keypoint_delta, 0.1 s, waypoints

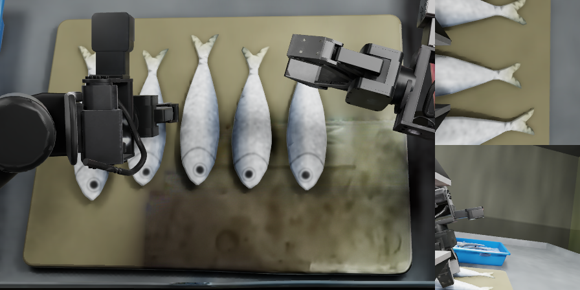R 25 628 306, -95 -7 30, -2 99 15, 73. L -189 779 303, 2 91 40, 100 -1 -4, 68. Camera 1624, -10 95 30, 99 10 0

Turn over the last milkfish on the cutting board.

R499501499500504501501495500 L498488501506499500497501501
